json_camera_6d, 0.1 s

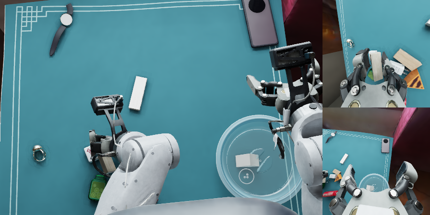R 238 -77 856, -15 -65 75, 98 -21 2, 121. L -153 84 1056, -54 -5 84, 84 -12 53, 31. Camera 1092, 0 -26 -97
{"right": {"position": [0.238, -0.077, 0.856], "rotation": [-0.144, -0.733, -0.665, 0.977, -0.210, 0.020], "gripper": 0.121}, "left": {"position": [-0.153, 0.084, 1.056], "rotation": [-0.077, -0.991, -0.107, 0.839, -0.123, 0.530], "gripper": 0.031}}

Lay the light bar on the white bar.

{"right": {"position": [0.238, -0.077, 0.856], "rotation": [-0.144, -0.733, -0.665, 0.977, -0.210, 0.020], "gripper": 0.121}, "left": {"position": [-0.149, 0.078, 1.054], "rotation": [-0.064, -0.993, -0.104, 0.860, -0.108, 0.499], "gripper": 0.000}}
